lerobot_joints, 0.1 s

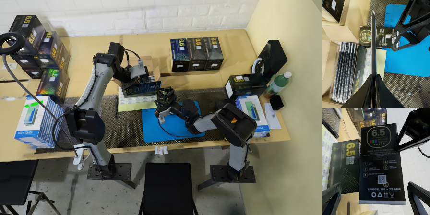R joints 44 112 43 69 -10 -81, 338 72 157, 58 82 0, 13 -10 99, 98. L joints -9 101 101 -72 28 62, 369 163 220, 19 -50 -84, -96 -27 -6, 7. Camera -139 45 948, 47 1 -89, 2 -100 0
{"right_j1.pos": 44.3, "right_j2.pos": 111.7, "right_j3.pos": 42.7, "right_j4.pos": 69.3, "right_j5.pos": -10.3, "right_j6.pos": -80.5, "right_grip.pos": 99, "left_j1.pos": -9.1, "left_j2.pos": 101.4, "left_j3.pos": 100.5, "left_j4.pos": -71.5, "left_j5.pos": 28.0, "left_j6.pos": 62.2, "left_grip.pos": 7}

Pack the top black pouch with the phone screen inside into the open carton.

{"right_j1.pos": 46.8, "right_j2.pos": 102.7, "right_j3.pos": 38.9, "right_j4.pos": 57.1, "right_j5.pos": 2.8, "right_j6.pos": -75.0, "right_grip.pos": 100, "left_j1.pos": -10.1, "left_j2.pos": 110.2, "left_j3.pos": 123.2, "left_j4.pos": -85.7, "left_j5.pos": 18.7, "left_j6.pos": 71.5, "left_grip.pos": 0}
